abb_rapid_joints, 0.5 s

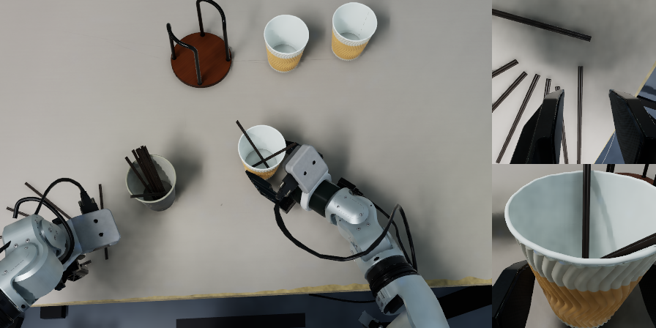R joints -41 -39 46 29 45 -7 26, 379 -44 39, 60 76 -26, 79 -62 0, 62. L joints -45 79 -47 -26 -19 63 -58, 218 229 42, 3 -9 -100, -91 -42 1, 32. Camera 65 -18 939, 32 0 -95, 1 -100 0
T_ROB_R: MoveAbsJ [-41.0,-38.9,45.9,29.3,44.9,-6.8,26.5], vmax, fine, tool0;
T_ROB_R: g_MoveTo 62.0;
T_ROB_L: MoveAbsJ [-45.1,79.3,-46.7,-25.5,-18.8,62.8,-57.8], vmax, fine, tool0;
T_ROB_L: g_MoveTo 31.9;

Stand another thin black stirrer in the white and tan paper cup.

T_ROB_R: g_MoveTo 59.3;
T_ROB_L: MoveAbsJ [-44.5,78.5,-47.1,-23.9,-18.3,61.9,-57.4], vmax, fine, tool0;
T_ROB_L: g_MoveTo 18.5;
